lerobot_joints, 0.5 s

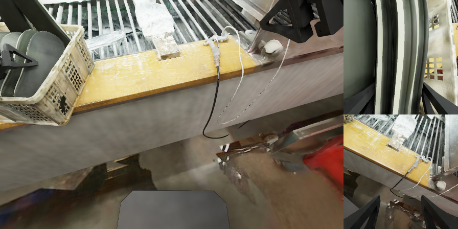R joints -74 50 57 -139 -55 -33 88, 491 -157 361, 71 25 -66, 58 -74 35, 62. L joints 26 -59 -15 70 91 -9 -65, 599 475 142, 54 -46 -71, -5 -85 52, 61. Torso joints 80. Base. Camera 217 23 483, 52 -1 -85, 0 -100 1
{"right_j1.pos": -74.0, "right_j2.pos": 50.1, "right_j3.pos": 57.5, "right_j4.pos": -138.9, "right_j5.pos": -55.3, "right_j6.pos": -32.8, "right_j7.pos": 88.3, "right_grip.pos": 62, "left_j1.pos": 25.9, "left_j2.pos": -58.8, "left_j3.pos": -14.8, "left_j4.pos": 70.4, "left_j5.pos": 91.4, "left_j6.pos": -8.8, "left_j7.pos": -65.0, "left_grip.pos": 61, "t1.pos": 80.0, "forward.pos": 0.0, "left.pos": 0.0, "turn_left.pos": 0.0}

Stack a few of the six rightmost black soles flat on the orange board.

{"right_j1.pos": -74.0, "right_j2.pos": 50.1, "right_j3.pos": 57.5, "right_j4.pos": -138.9, "right_j5.pos": -55.3, "right_j6.pos": -32.8, "right_j7.pos": 88.3, "right_grip.pos": 62, "left_j1.pos": 33.3, "left_j2.pos": -61.0, "left_j3.pos": -15.4, "left_j4.pos": 72.7, "left_j5.pos": 93.9, "left_j6.pos": -1.3, "left_j7.pos": -74.3, "left_grip.pos": 30, "t1.pos": 80.0, "forward.pos": 0.1, "left.pos": 0.0, "turn_left.pos": -0.1}
